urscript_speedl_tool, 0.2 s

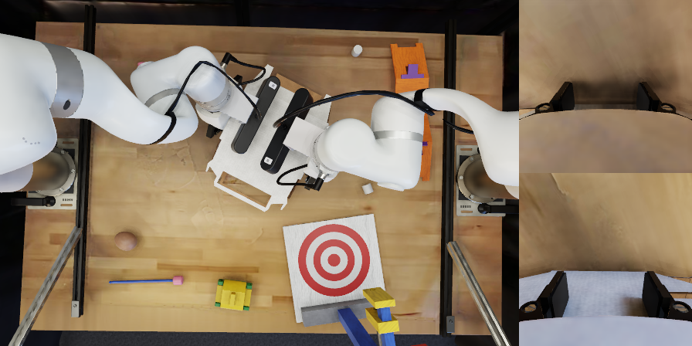R 139 795 58, 1 100 0, -45 1 -89, 71. L -71 851 171, 12 99 -7, 45 0 89, 70. Camera 860, 0 100 3, 100 0 0

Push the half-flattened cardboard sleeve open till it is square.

speedl(in_tool([-0.033, -0.102, 0.002, 0.00, 0.01, -0.84]), a=5) # right
rq_move(55) # right
speedl(in_tool([0.018, -0.099, -0.002, -0.10, 0.00, -0.83]), a=5) # left
rq_move(54) # left
